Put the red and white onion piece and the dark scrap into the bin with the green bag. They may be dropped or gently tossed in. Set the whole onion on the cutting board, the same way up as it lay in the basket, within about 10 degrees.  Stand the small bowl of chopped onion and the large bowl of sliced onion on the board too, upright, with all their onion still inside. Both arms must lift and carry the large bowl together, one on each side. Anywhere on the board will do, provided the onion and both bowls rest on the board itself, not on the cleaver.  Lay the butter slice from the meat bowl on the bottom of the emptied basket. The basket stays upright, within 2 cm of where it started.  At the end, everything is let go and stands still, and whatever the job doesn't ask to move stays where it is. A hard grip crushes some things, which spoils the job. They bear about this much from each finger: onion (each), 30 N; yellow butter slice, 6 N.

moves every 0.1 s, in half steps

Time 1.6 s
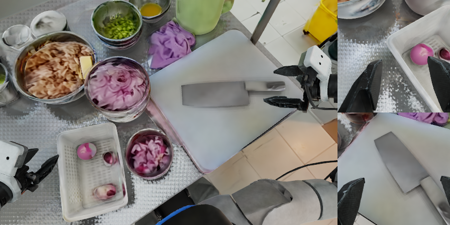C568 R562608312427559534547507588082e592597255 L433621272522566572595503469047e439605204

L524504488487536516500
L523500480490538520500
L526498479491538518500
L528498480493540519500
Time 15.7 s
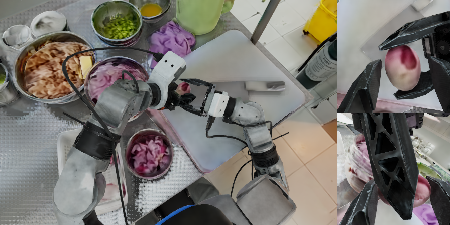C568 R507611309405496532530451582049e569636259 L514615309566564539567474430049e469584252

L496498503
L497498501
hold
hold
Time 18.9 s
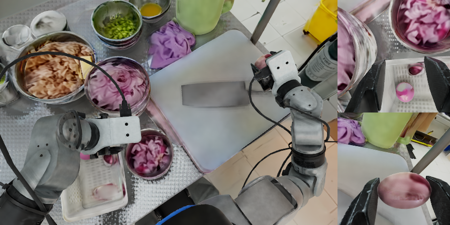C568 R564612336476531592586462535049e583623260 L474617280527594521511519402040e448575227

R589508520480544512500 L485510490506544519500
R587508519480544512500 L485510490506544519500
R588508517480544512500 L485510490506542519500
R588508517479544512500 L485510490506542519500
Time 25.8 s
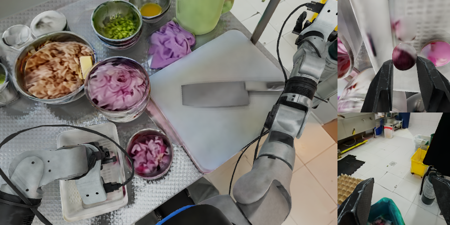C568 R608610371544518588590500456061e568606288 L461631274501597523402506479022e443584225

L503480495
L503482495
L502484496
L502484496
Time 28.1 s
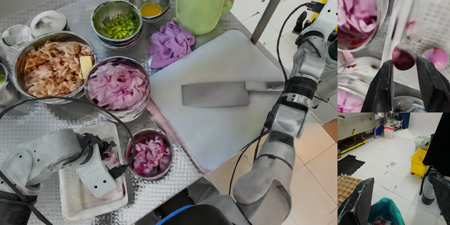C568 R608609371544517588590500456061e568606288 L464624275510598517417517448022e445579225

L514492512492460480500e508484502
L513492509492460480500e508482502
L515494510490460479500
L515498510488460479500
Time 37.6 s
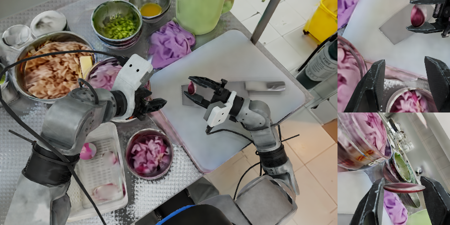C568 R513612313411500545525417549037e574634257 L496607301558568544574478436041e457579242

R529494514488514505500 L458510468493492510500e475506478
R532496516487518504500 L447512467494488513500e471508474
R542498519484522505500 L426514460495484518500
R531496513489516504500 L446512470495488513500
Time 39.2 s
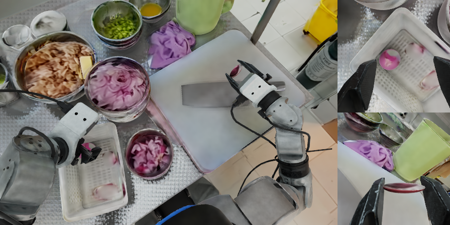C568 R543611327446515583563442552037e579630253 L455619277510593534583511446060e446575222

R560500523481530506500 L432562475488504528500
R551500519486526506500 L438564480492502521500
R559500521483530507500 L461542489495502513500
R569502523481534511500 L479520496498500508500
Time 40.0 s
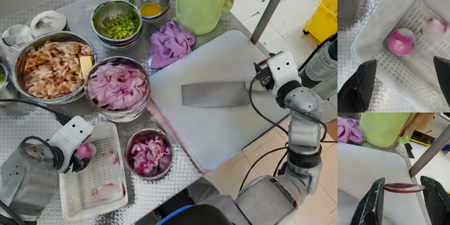C568 R564612335478531592586461534037e581625261 L447627274500595530580518443060e444578220

R581506521479542514500 L495504497
R581508521480542512500 L496502500
R581506521480540512500
R582506519480540512500
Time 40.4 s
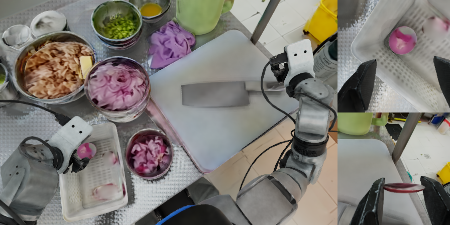C568 R577613339495541591594472517037e581621267 L446627273499595530580518444060e444578220

R582504519480542512500
R582506519479542512500
R580508518479542512500
R581508516479542512500
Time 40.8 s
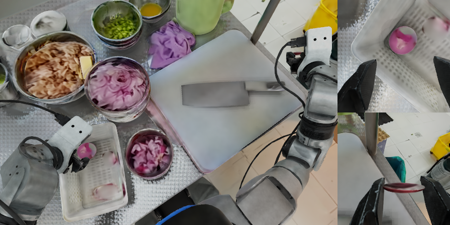C568 R590614343512552585598481497037e581614273 L446627273499595530581518444060e444578220

R575508515481538511500
R568508512482534509500
R555504510486528506500
R538500505491516500500
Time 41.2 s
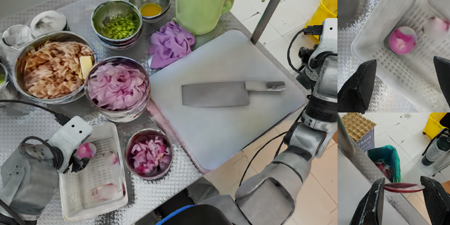C568 R600616346523561576597487481037e579607278 L446627273499595530581518444060e444578220

R531498505492514498500
R529494505494512499500
R529490505496514500500
R528494503495512497500
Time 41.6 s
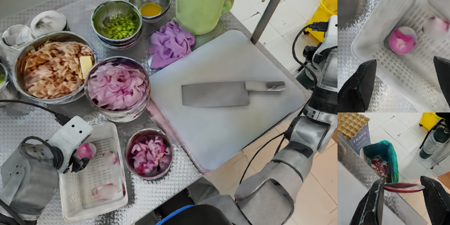C568 R603617347526564572596488476037e578604280 L446627273499595530581518444060e444578220

R523492503496510498500
R523488503497508496500
R521488504497508496500
R521488504497508496500
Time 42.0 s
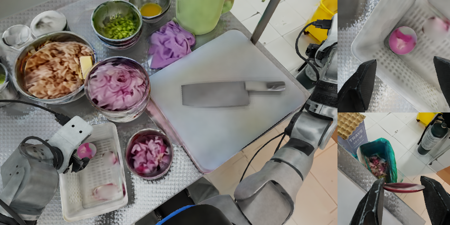C568 R606617347528567569595489471037e577601281 L446627273499595530581518444060e444578220

R519488503497506496500
R516490499498504495500
R512488499
R506486501
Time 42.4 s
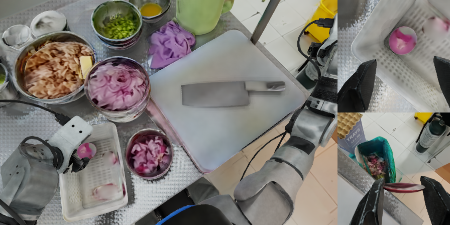C568 R607618348530568567595489469037e577599282 L446627273499595530581518444060e444578220

R506486501
R506486501
R506484501
R504488500
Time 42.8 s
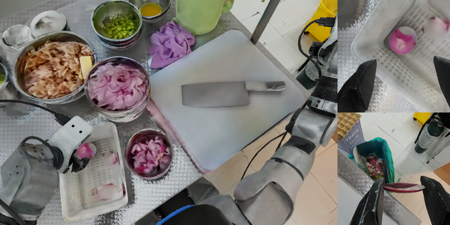C568 R608617348531567567594488469037e577598282 L446627273499595530581518444060e444578220

R502494501
hold
hold
hold
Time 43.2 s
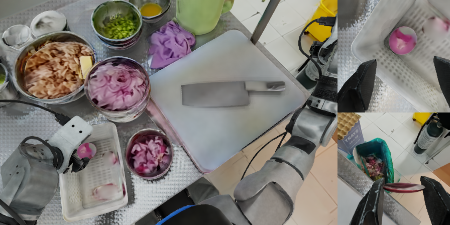C568 R608616348531567567594487469037e576598282 L446627273499595530581518444060e444578220

hold
R500494518514504498500
R499488538527506496500
R499486547533506496500 L499530506
R503486544531506496500 L498560513
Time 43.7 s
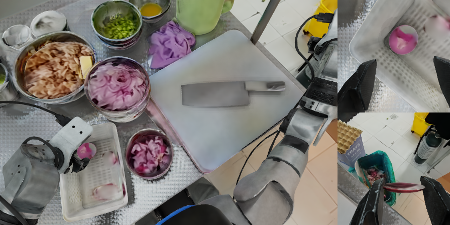C568 R608615353534557575593490465037e575602283 L445631274499596529581518444060e443580220

R503488535527506496500 L500568518
R500488540530506495500 L505548521
R499484547534506495500 L504534518
R498484553538506495500 L505528516
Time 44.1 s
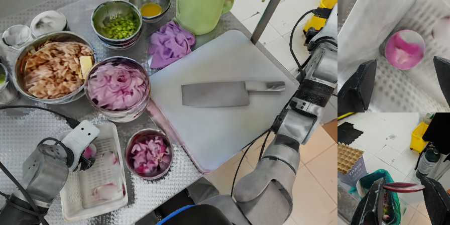C568 R608612361538541583592494460037e572606285 L445641276498596529580519443060e442586223

R500486554539506493500 L504524513
R500488554538506492525 L504522513
R500484554538508492525 L504522513
R497494537523504494516 L504514511502502496494
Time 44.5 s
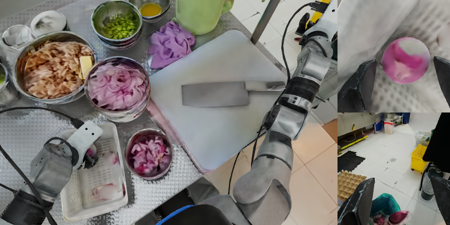C568 R608609368543522588590501456060e568607287 L445646277499596529580518443060e442588225

R496502516511502496500 L504504506501502498494
R501496503 L503498504503502499488
R499494502 L501498503502500501488
R496500503 L501496503502500501488
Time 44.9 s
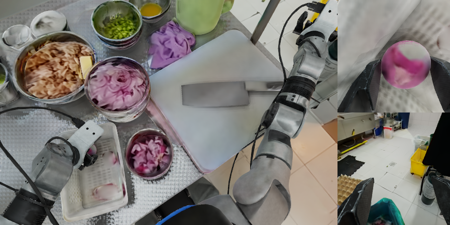C568 R608609370544517588589501455061e567606288 L446647278500596529580518443049e442589225

R496500503 L501496503502500501492
R496498503 L502496501503500499494
L502496501503500499494
L506468496501500498504
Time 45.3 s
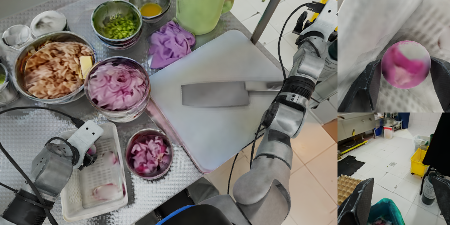C568 R608609370544517588589501455061e567606288 L446646278499595530580519443049e442588225

L507440490
L508426484
L505450485e502482487
L507462490e503488495
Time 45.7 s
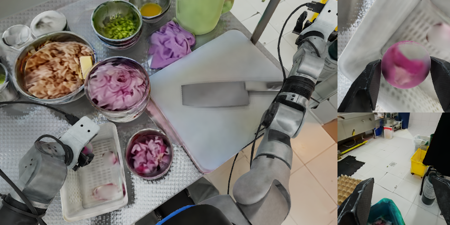C568 R608609370544517588589501455061e567606288 L447635276500595530580517443049e443583223

L505460498
L502458501
L504466502
L501474503
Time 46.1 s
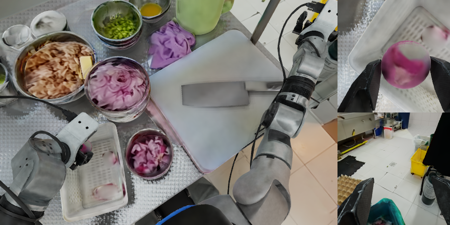C568 R608609370544517588589501455061e567606288 L449629276501595530580517443049e444580223

L499480502
L497484501
L498486499
L497486501
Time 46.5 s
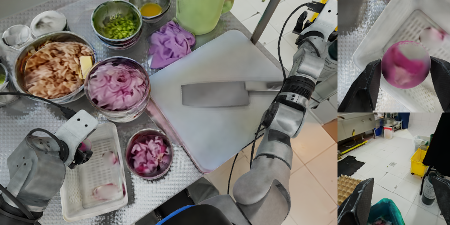C568 R608609370544517588589501455061e567606288 L449626277501595530580517443049e444579223

L497486501
L497488501
L496492500
L496496500
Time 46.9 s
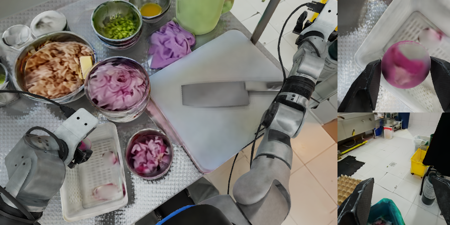C568 R608609370544517588589501455061e567606288 L450624277501595530580517443049e445577224

L495498502
L495498502
L495498502
L493498501
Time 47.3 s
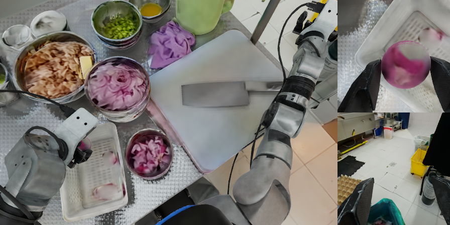C568 R608609370544517588589501455061e567606288 L450624277500595530580517443049e445577224

L496498500
hold
hold
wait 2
R484498496500496500494 L528494507500508500500
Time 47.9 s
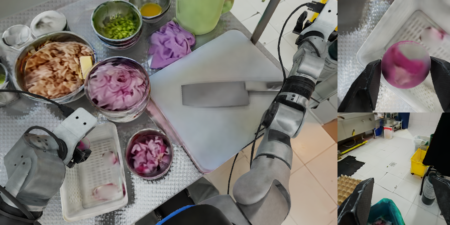C568 R608609370544517588589501455060e567607288 L449624277500595530580518443049e446577224

R468496493500492500494 L557488515500514500500
R454494490500488500488 L581484521501520498500
R465496494501492503488 L561490513499514497500
R465496494501492503488 L558490514499512497500
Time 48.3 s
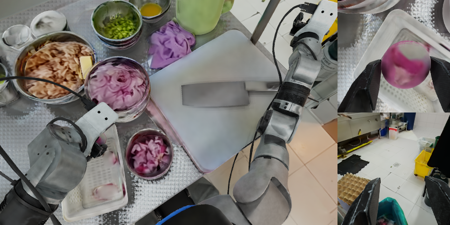C568 R602608369539516591592500460045e566613287 L459622280501595530574519436049e449576230

R464498491501490503488 L565490517499514497500
R454502488499488502488 L581488521500518496500
R468502493499492502488 L555492512500510496500
R468502493499492502488 L555494516500510496500e529482522
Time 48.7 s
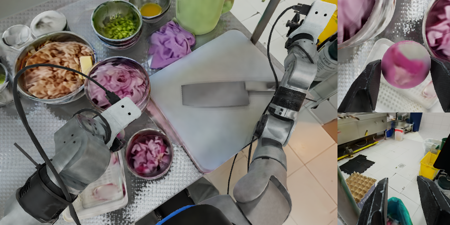C568 R596606368534515593594500465027e566616285 L470620284504595530568519430049e454574236

R464504491497490501490 L563496521499512497500e538482528
R454506490497488501495 L580502527497516496500
R466506492497492501500 L553506515497508496500
R466506492497492501500 L550502521500506496500
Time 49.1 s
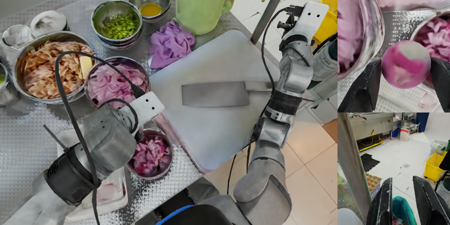C568 R589605367529515594595500470020e565619285 L481620288506596529562519424049e461572241

R464506491497490501500 L557504524502508496500
R454508490496488503500 L575508533499512497500
R468508493496490503500 L551502523500508496500e540490518
R466510492496490503500 L547504526502506496500e544492515
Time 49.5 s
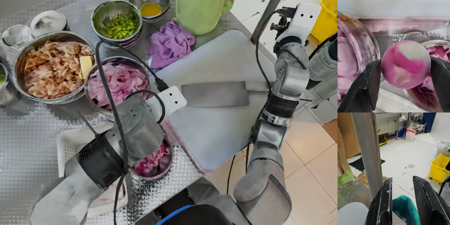C568 R583605365524516596597499476020e564620284 L492621292508595529557520420049e469573247

R462508490497490501500 L551512528499506497500
R454506488497488501500 L570520535497510496500
R468510493496492503500 L543510526499506497500
R468512493495492502500 L532516530503502499500
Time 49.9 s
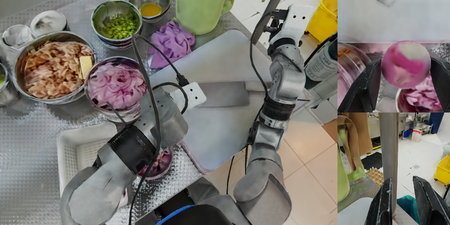C568 R577604364519516597598499481020e563622284 L503624297511596527552518417049e479574250

R462512492495490502500 L536530531503504499500
R452508489495486502500 L550540534501506498500
R450508488496486503500 L527556527
R448508487496486503500 L506570519
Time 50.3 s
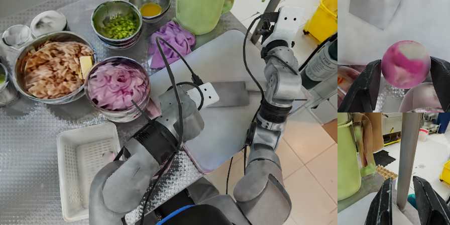C568 R571604362513517598599498487020e562623284 L511630300512596527548518414049e486578253

R450510488495486502500 L495572511
R444508487495484502500 L496556507
R436508486492482503500 L498544504
R428510484492480503500 L497528501
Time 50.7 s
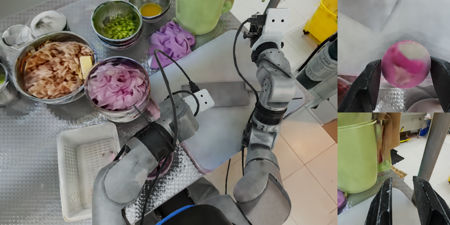C568 R560603360502518598600498498020e560624284 L511641302512595527550518415049e484585255

R428512484490480502500 L497514501
R428516484490480502500 L498506499500502500514
R426514483490480502500 L496506498500500500514
R434514485490482502500 L493476492500500500510
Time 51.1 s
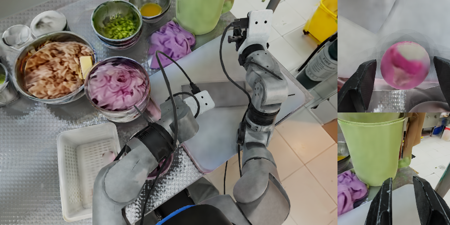C568 R549604357492521597600498508020e557624285 L511642302512595528549519415060e484586256

R442514486490482502500 L489446486
R450514488490484502500 L491424478
R464514491492490503500 L499452479495500497500
R460514491492488503500 L488454485501494494500
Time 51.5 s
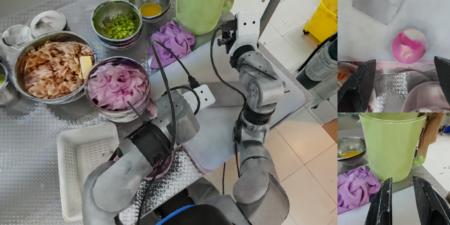C568 R540604355484525596598497517020e554623287 L508631300511595530550521416062e482578253

R454514488491486500500 L477446488506490492500
R452514489491486500500 L472438488509488491500
R443514485490482502500 L462452495514484489500
R435516483488480501500 L452464503521478486500
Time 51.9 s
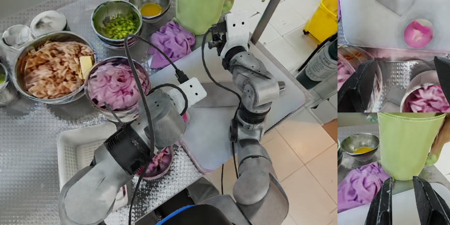C568 R532604353476527593597497526020e552622288 L502622300512591539558525423062e475575250

R427514481488478501500 L446468504524476483500
R425516480487476498500 L445468506524474483500
R423520479487474500500 L445466506526474484500
R428516479487474498500 L445464506527474482500
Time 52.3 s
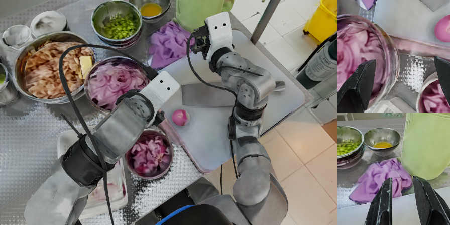C568 R521605350465532588592497538020e550620289 L490616303510583555573531440062e462578246

R430516478487476498500 L447462507529476483494
R430518478487476498500 L446462509529476483494
R435516478487476498500 L450464511529476483488
R437516479487476498500 L452466512527474482488
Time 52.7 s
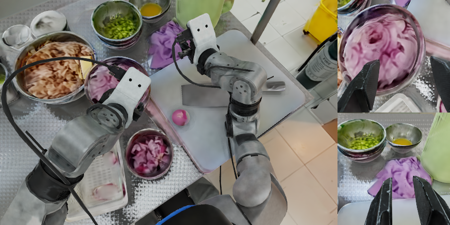C568 R511607347456536582587496549020e548618290 L479612304506573568584533457053e454582241

R436518477486476497500 L454474511523472480488
R441516479488478496500 L456478512522470479488
R442516478488476496500 L459486511520468479488
R444514478488476496500e501480507 L463492511517468479488
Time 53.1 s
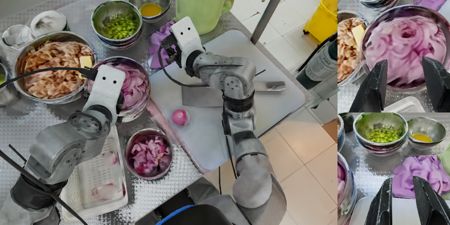C568 R501609344448543574580496560020e546616292 L469609307498564577593529479035e449586238

R442510478487476498500e503478508 L467498508513466478488
R440512477487476498500 L467500508512466477489
R441512475487476498500 L467502508512466477494e496544504
R446510478490478497500 L463500511512464477500e500548509
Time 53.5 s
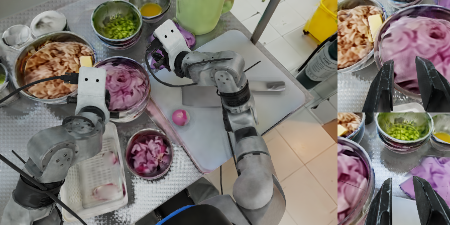C568 R491611339439549562570496572020e546612293 L461612309485559579598518504021e448592237

R450510479489480499500 L468494511513468478500
R456508485491482500500e501476507 L470492507512472481500
R463504488493486501500e504474506 L479494505510478485500
R474500489492490503500 L493494505507488490500e510526512
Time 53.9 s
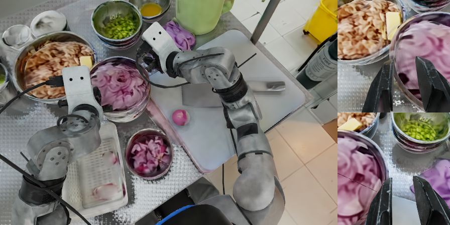C568 R485614337436554555563496578020e546608295 L455612310476557579597509523021e448598238

R472500488494492504500 L497496505505490489500e512528515
R478496491494492504500 L494494504506490492500
R479494494496492504500 L484490501507488495500
R480494495496494504500 L490492502507492495500
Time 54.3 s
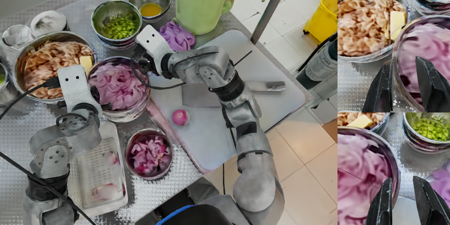C568 R482615335434556550559497581020e545607295 L453613311474557578596505528021e449602240

R482492495496496504500 L494494504505492494500e512520511
R482490495496496504500e501484503 L496496504505492494500e515524514
R479494494496494504500e501482503 L494494504504492496500
R481494493495494506500 L489490499505494498500
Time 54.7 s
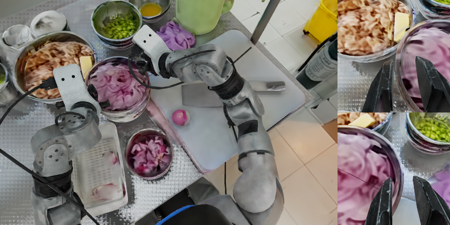C568 R481615335434557548557497582020e545604295 L451613312471556577594500535021e451605241

R485492495496496507500 L500494500
R490486497498498508500 L504494500e506508505
R492484498498500508500 L506492501e506506505
R492484498499500506500 L506494501
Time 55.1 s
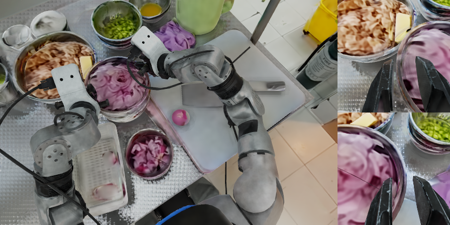C568 R480616334433557547556498583020e545604295 L451613312471556578594499535021e452606242

R492486498499500506500 L503494499
R494488499 L506496501
R496494500 L506498501
L504500500
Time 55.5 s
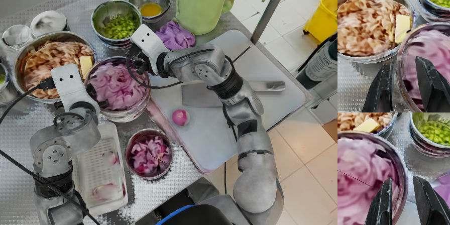C568 R479614334431556547556499583020e545604295 L451612312471555578594500535021e452606242

hold
hold
hold
hold
R493520514 L488524514
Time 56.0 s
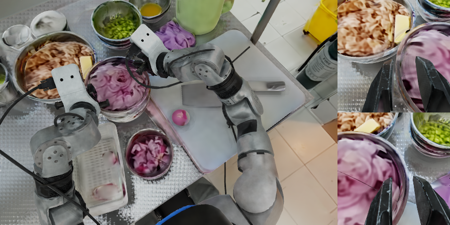C568 R479614334431556547556499583020e545604296 L452612312471555578594500534021e452606242

R486536524 L480544526
R487536527 L477542524
R495534515 L486532515
R501532507 L492528507
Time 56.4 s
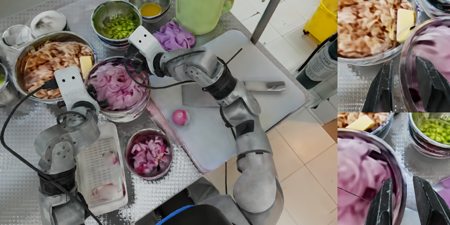C568 R477619338431556547556500583020e543605295 L449619315472556578594499535021e452608241

R499530502 L496528504
R499528502 L499524502
R498516499 L502516501
R498508499 L502512501
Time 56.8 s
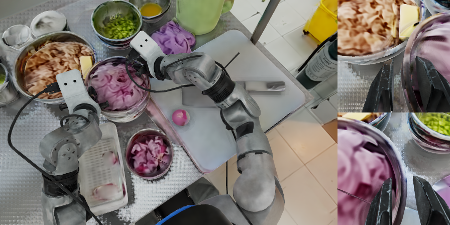C568 R477623338432556547557500582020e544608295 L448622315471555578593499536021e452611240

R496504494500498500479 L506510501497502501479
R496504491500498500480 L510508503497502501479
R498502495500500500492 L503508499496498503491
R502504496500500500495 L499510497
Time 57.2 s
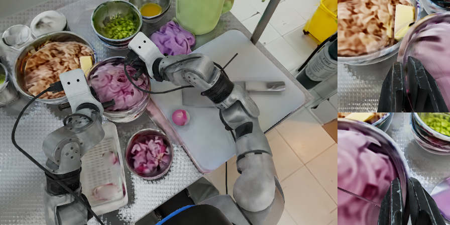C568 R476623337431555547556500583006e544608295 L450622316471554579594499535004e452611241

R503504499500500500495 L499508497
R503502499500498500495 L499508497
R503492499 L497498496
R501482498 L497486496
